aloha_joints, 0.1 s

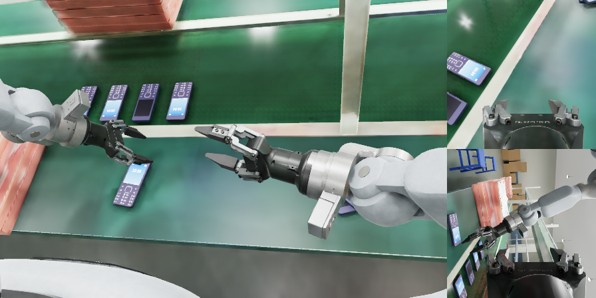R joints -149 -30 66 120 -28 7 42, 360 -1 302, 28 96 1, 4 -2 100, 74. L joints 131 61 -28 -94 -98 -19 18, 494 231 71, 27 -46 -84, -89 -45 -4, 75. Camera -2 -214 863, 51 26 -82, 14 -97 -22
[2.286, 1.063, -0.484, -1.637, -1.708, -0.328, 0.322, 0.73, -2.593, -0.527, 1.157, 2.086, -0.480, 0.127, 0.731, 0.73]

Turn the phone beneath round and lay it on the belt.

[2.294, 1.093, -0.480, -1.621, -1.585, -0.348, 0.285, 0.74, -2.593, -0.527, 1.157, 2.086, -0.480, 0.127, 0.731, 0.73]
